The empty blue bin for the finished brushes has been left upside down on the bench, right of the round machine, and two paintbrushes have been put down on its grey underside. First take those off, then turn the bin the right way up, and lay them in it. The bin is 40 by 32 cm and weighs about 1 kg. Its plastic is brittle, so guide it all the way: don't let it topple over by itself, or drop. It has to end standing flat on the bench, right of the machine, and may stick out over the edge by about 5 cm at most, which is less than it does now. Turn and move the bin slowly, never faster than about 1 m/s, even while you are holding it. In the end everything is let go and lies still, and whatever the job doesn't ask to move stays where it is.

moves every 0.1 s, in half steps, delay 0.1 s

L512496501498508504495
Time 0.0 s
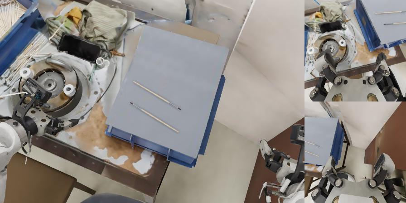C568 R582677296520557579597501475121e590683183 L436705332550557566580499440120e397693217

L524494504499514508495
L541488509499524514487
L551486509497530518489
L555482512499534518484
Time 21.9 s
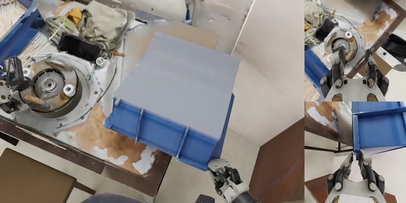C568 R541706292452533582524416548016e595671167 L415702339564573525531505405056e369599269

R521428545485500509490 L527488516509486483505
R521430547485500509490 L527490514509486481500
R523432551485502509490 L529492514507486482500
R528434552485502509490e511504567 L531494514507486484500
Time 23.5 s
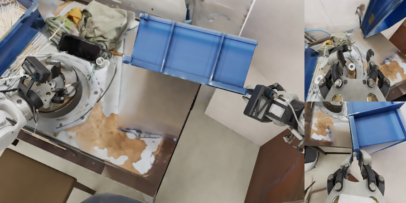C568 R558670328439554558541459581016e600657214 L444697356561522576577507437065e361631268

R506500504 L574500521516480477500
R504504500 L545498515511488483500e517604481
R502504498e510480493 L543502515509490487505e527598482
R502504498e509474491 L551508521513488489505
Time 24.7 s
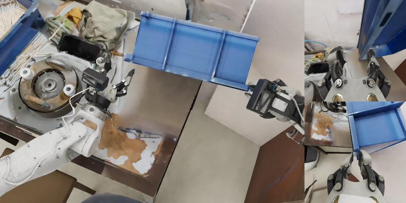C568 R559670328440555558541459582015e603648214 L481702366546486588589503454069e390685266

L533508510506500498500
Re508472493 L533506510506498498500
Re508468493 L534508506506498498500
L528506504
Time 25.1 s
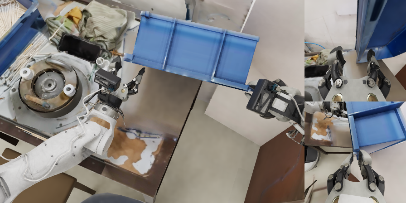C568 R559670328440555558541459582015e603646214 L488703368544481588590503456069e398689268

L520506507
L518502505504500500500
L516502503e524512494
Re506474496 L516504501e522512495
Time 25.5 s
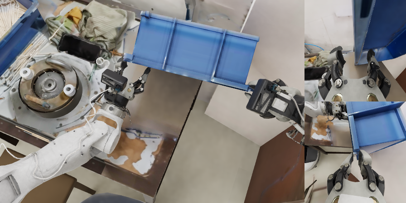C568 R559670328440555558541459582015e604645214 L491704369544479587590504456069e403690269

Re506470494 L510506503502498498500
L510506503
L510504503
L508500501
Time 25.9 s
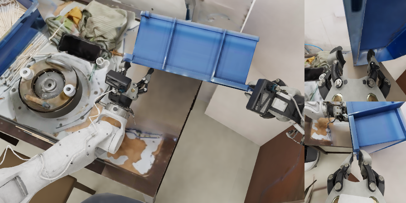C568 R559670328440556558541459582015e604643214 L493705370543478588590504457069e406692268

L506500500
hold
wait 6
L500496506504494498500
L503494512506486496500
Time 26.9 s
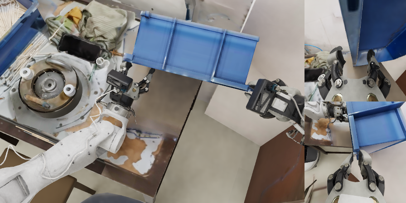C568 R559670328440556558541459582015e604642214 L494705370542477588591504458069e409692268

L503494516506484494487
L503492516506486494487
L499494516506488496492
L501494514506488496500
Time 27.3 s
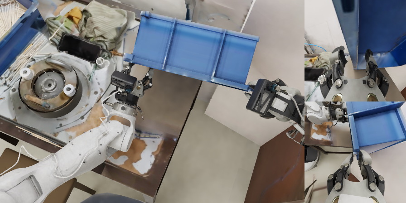C568 R559670328440556558541459582015e604642214 L495703372533472590594502466058e415694268

L499496512504488496500
L501496512502494498491
L499498512500498500491
L499498508500498500460
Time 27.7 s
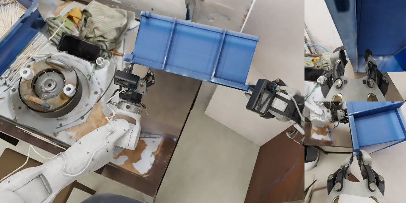C568 R559670328440556558541459582015e604642214 L495702375528469591596501471050e420694269

L498500504500500500460
L500500500500500500464
L508500495498502498480
L508500495498502498480
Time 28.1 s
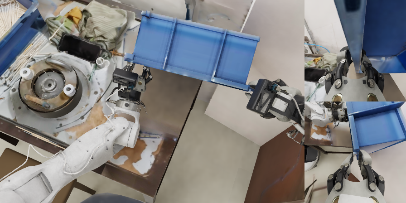C568 R559670328440556558541459582015e604642214 L494702376526469591596501473021e421694269

L508500495500502498480
L508500495
L508500495
L508500495
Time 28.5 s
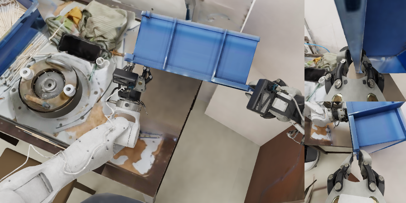C568 R559670328440556558541459582015e604642214 L494702376526469591596501473021e421694269

L508500495
L508500495
L508500495
L508500495
L508500495
L508500495498502500514
L508500495498502500512
L508500495500502500510
hold
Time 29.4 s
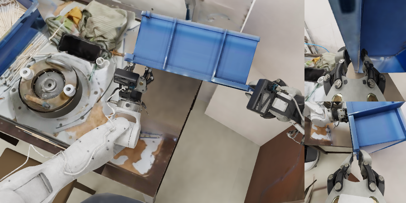C568 R559670328440556558541459582015e604642214 L495702375527469591596501472032e421694269

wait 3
L502500504
L505498508
L507496512
L505496508
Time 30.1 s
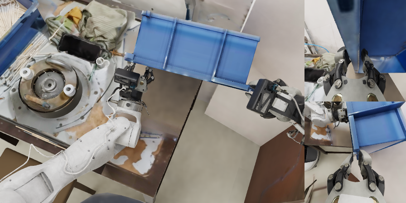C568 R559670328440556558541459582015e604642214 L495702376527469591596502472033e421694270

L504496504500502498468
L504496502500502498468
L508498497500502500480
L510498497500502500480
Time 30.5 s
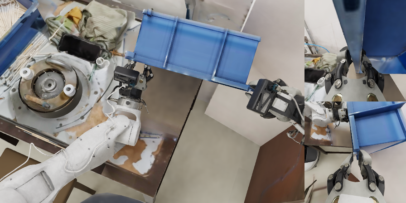C568 R559670328440556558541459582015e604642213 L495702377526469592596501473021e422694270

L510498497500502500480
L508498495
L508498495
L510498495
L510498495
L508498495
L508498495
L510498495
L510498495
R496500498 L506496494
R496500496 L501494490
R492498499498500504490 L495492490498502502490
R490496501496498506490 L489488493498500504490
R490496503e499476508 L490488495
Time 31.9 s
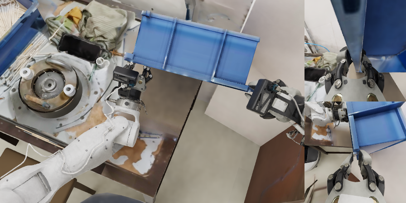C568 R559670328440556557541461582015e604642214 L494702376527472592596502472021e419694270

R493498509496498504490e497474514 L488488501498500502490
R493498515494498504490 L486488505498498502490
R493500515496498504490 L486486505500498502490
R497502512 L490488507500498502490
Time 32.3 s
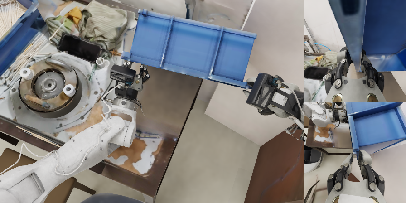C568 R557669330437555555541464584015e603639217 L492702376527475593596503473021e416693270

R497504512496500502490 L492488507
R499506512e493478516 L493488509500498502490
R499506508498500502490e497476510 L494488506
R500500500 L500500500500500500490
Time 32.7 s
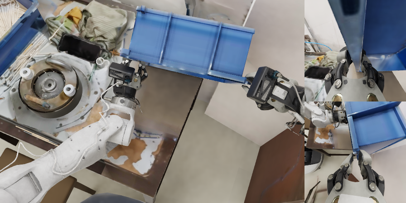C568 R557668333436554554542466584015e602638219 L490702377527477594596504474021e414693270

R500500500 L500500500
hold
hold
hold
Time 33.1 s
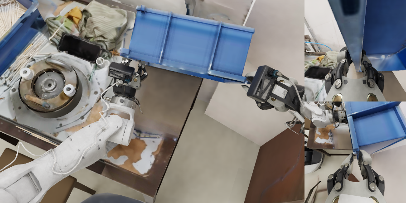C568 R557668333436555554542466584015e602636220 L490702377527477594596504474021e414693270

hold
L500498500500500496490
L500498500497502492490
R502500500502500500527 L500498500498502494490
R502502500502500500527
R502498500500500502522
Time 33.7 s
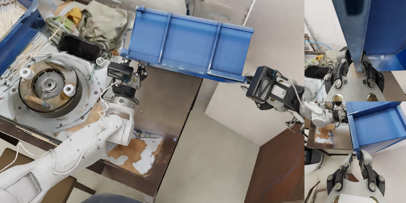C568 R556669333436555553541466585036e602636220 L490702377527478594596502473021e414693270

R502494502502502502505
R502494502
hold
hold
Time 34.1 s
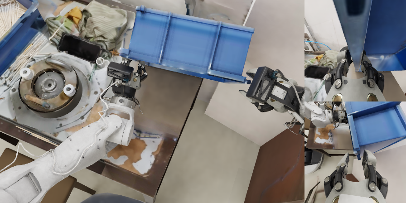C568 R557669333436554554542466584041e602636218 L490702377527478594596501473021e414693270

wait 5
R515490489502504504507
R531482478506510506507
R536494476513520511510
R527512478515524517507
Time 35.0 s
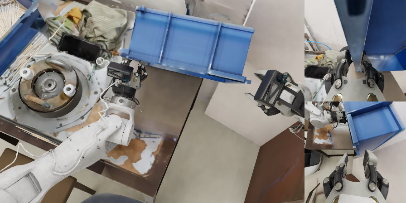C568 R562666330439548563551463578049e605637212 L490702377527478594596501473021e414693270

R519538481513524517508
R513544487515526517505
R509548487515526519507
R509550487515524519505
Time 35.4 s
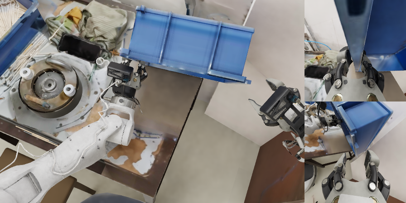C568 R566672328448531579570462561059e607643201 L490702377527478594596501473021e414693270

R507554489513524517506
R504554494513526517500
R498552498513526519505
R494554500513524519500
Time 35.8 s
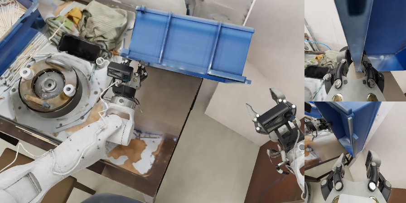C568 R569681328462514592585465540065e607650196 L490702377527478594596501473021e414693270

R488552505513524519500
R487552509513524519500
R481550513513524519505
R481552517513526519505
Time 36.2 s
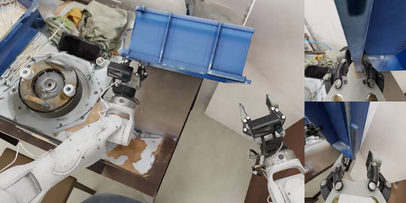C568 R568689331480499598594473519069e603659200 L490702377527478594596501473021e414693270

R477548522515524519500
R478546526515524519500
R478546528515526519500
R474546530515526519500
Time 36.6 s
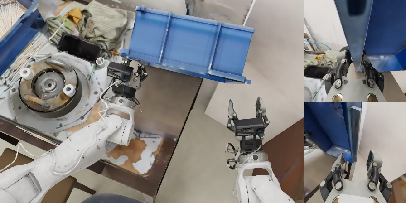C568 R564697336500484599599484498071e594672209 L490702377527478594596501473021e414693270

R476546532513526519500
R478544536513528519500
R489530549511522515500
R498518556507514512500
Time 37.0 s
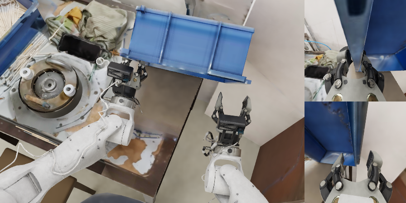C568 R560703342517476596598496481071e582683217 L490702377527478594596501473021e414693270

R509506547507512508500e442520538
R509498540504506504490e462510527
R510496531500502502490
R512494525498502500494
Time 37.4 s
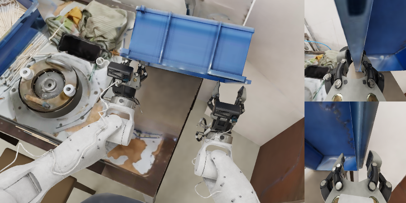C568 R561704351524473593597501476066e571687225 L490702377527478594596501473021e414693270

R507492522
R505494518
R505496516
R505496514
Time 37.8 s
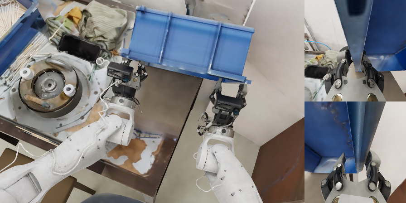C568 R562703355524474593597500475062e570686228 L490702377527478594596501473021e414693270

R505498514
R505498508
R505498508500500502491
R505498510500500502491
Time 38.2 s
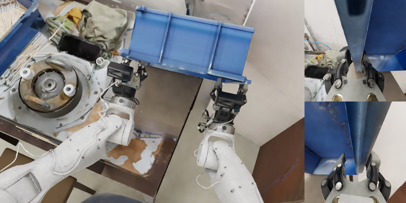C568 R562702357524474593597500475061e569685229 L490702377527478594596501473021e414693270

R505498508500502500460
R502500504500502500460
R502500500500500502460
R502500500500500502476
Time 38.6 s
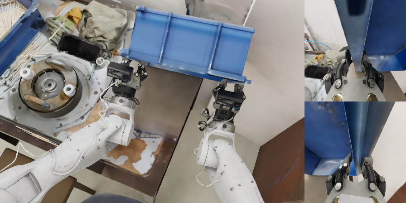C568 R563702358524474593597500475018e568685230 L490702377527478594596501473021e414693270

R502500500500500502488
R502500500500500502488
R502500500500500500488
R500498500
R500500500
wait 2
R500494500 L500498502502500500490
R500490500 L500492500504500500490
R500486502 L498490500506498500490
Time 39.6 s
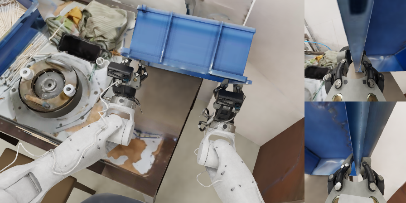C568 R563702358524474594597500475012e569685230 L490701377527477593596501472021e414693270

R500484502502502498490 L498488500508498499490
R500480502 L500486502
R500480502 L498486502
R498482502 L498490502
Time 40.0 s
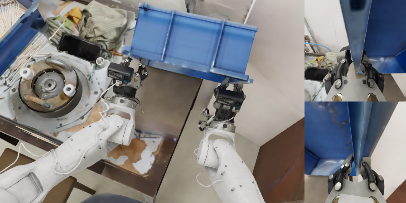C568 R563701358525475593597500474012e569685229 L491699377526474593596501473021e415693270

R498484502 L498494502
R498486502 L498496502
R498486502 L498496502
R498488500 L498498502
R498488500
R498490500
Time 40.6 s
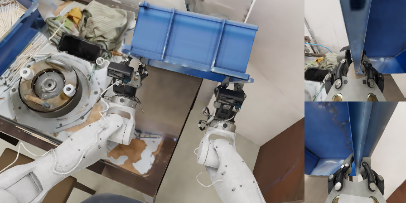C568 R563700358525475593597500474011e570685229 L491699377526473593596501473021e415693270

R498492500
R500492500
R500494500
R500496500
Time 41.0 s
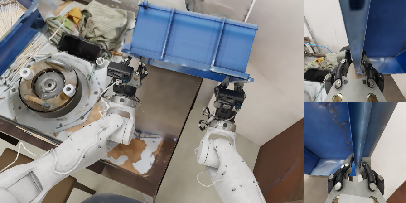C568 R563700358525474593597500474011e570684229 L491698377526473593596501473021e414693270

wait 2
R492492503492500501490 L490496503492500503490
R484486505486500503490 L484490505484500505490
R473476510476498508490 L470478508476500506490
R467474512469500510490 L465474510468500508490
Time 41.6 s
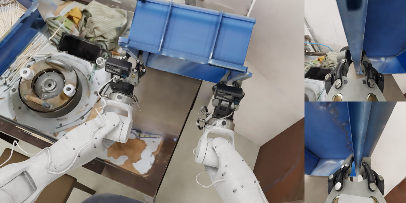C568 R560698359525485596597499474012e573681230 L487697379527485595596502473021e408690272

R465470510469500510490 L464468508468502508490
R469470510468500508490 L468466508470502508490e455474511
R482476507468500508490 L482470505468500508490e475480512
R492476505468500508490e519460517 L492474501470500508490
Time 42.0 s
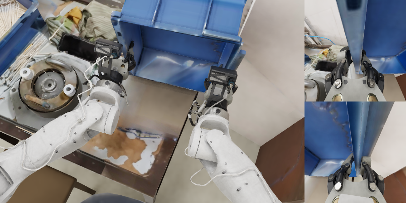C568 R553694361526511596597500474012e578673233 L481694381527511596596501473021e399684276

R500482500466500508490e517460515 L500476500470502508490
R502482500469500510490 L502476502470502508490
R504486500469502510490 L504480500470502508490e512480531
R504490500468502508490 L504484500471502510490e518486527
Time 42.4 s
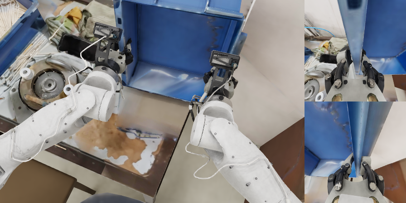C568 R552693360523536590597501475012e581664238 L480692381526536590596501472021e397678282

R502492498466502508490 L502488500470502508490
R500492498466502508490 L500490502470502508490
R496494496468504508490e486462527 L496492502471502510490
R496496494468504508490e480466527 L496494500471502510490
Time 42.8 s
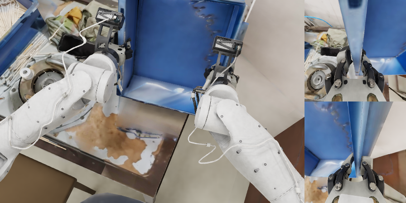C568 R551693359521558578597500474011e580654243 L479692380523558578596501471021e401674288

R491502493467504510490 L492498499471502510490e524480526
R489502491467504510490 L490500499471504510490e524480524
R487508485467506510490 L488508497472504508490
R485514481467506510490 L485512493472504508490
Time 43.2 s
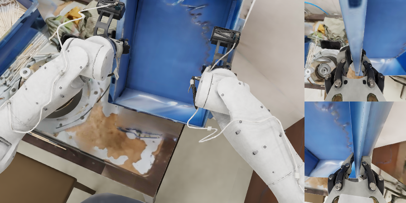C568 R548694356517577562596501472011e575647249 L476693379520575563595500469021e404668294

R480520475465508510490 L481520487471506510490
R478524471465508510490 L479522485471506512490e501462522
R474530464467508510490e461492521 L477528480471506512490e495460520
R469534458467508512490e461496519 L472530476471508512490
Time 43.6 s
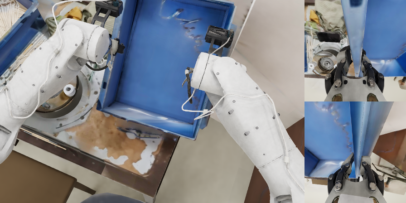C568 R542698350513590541595500469011e568642254 L472698376516589544594500466021e405663298

R465540452467508514490 L468536470473508512490
R466542448465508512490 L470540464471506512490
R480528465476506508490 L482528475483504509490e485462511
R480528463478506507490 L480524475485506509490
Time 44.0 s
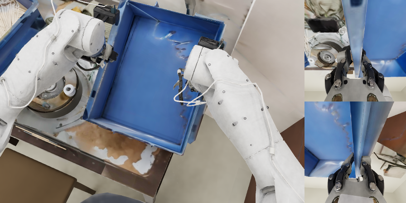C568 R535704342507597522594501466011e562642256 L466704371511596526593499464021e404657300

R475538450475506510490 L476534464479508511490
R477538453477506510490 L478534463479506509490
R477540453477506510490e486496505 L478536463481504511490
R476544445473506510490e482494505 L475540456477504512490
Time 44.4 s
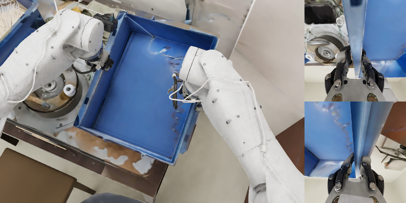C568 R530711334500600508593503463011e559643257 L461710365506599513592499461021e402652301

R483538451474504508490 L479538457479504511490
R487534461478504507490 L484532465481504509490
R487536461478504507490 L486534465481504509490
R492532468482504505490 L488528473487504509490
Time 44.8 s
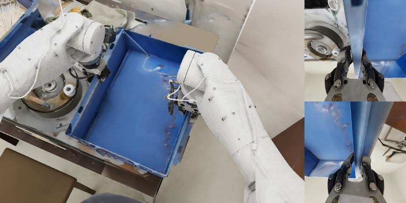C568 R526716327496600495592502462011e556643258 L458716358501600500592499461021e402648303

R496526474486504505490e486496505 L493520478490504507490
R498524474484504507490e484494505 L495520478488504505490
R505522484488502501490 L499522484490504503490
R505522492 L499520492
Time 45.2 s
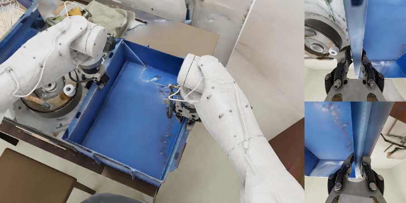C568 R524721323492599487592502461011e553643259 L456721355498600493592499460021e404647304

R505522492 L499520492
R505518492 L501518490
R505516492 L501516492
R505516492e498494502 L501516492e506522496
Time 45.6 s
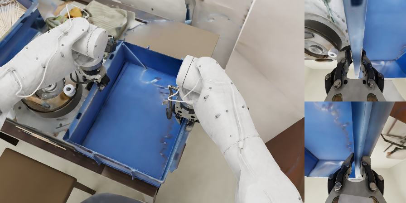C568 R524723323492599486592502462011e551644259 L456723355498600493591499460021e404648304

R505518492e498492502 L499518490e506526494
R510510493 L503514490
R508508493 L501510490
R508508493 L501510492
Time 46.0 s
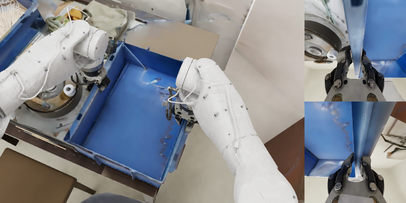C568 R524725323493599486592502462011e550643259 L456726355497600493591499460021e405651303

R506508494 L501508492
R505508492 L499506490
R505506492 L499506490
R505506492 L499506490
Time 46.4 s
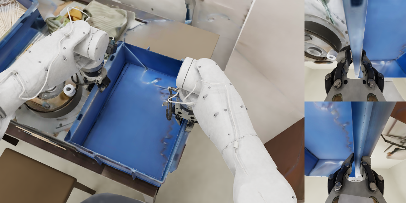C568 R524725323492599486592502462011e550644259 L457726355498600493591499459021e405651303

R505506492 L499504492
R505506492 L499504492
R504504496 L500502494
R504504498 L500502496
R504502498
